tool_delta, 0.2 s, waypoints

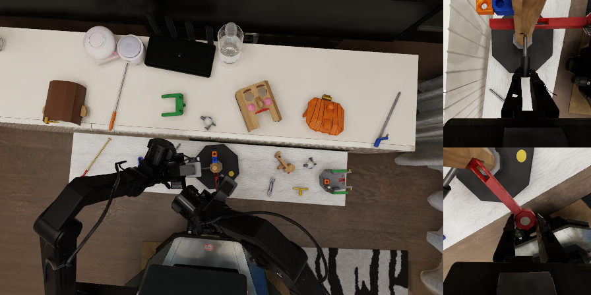R -16 871 -117, 14 97 21, 81 1 -59, 27. L -95 877 -26, 58 81 5, 8 1 -100, 14. Camera 870, -1 100 5, 100 1 0

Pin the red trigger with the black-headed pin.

R500500500500500500473 L508500505501501500486
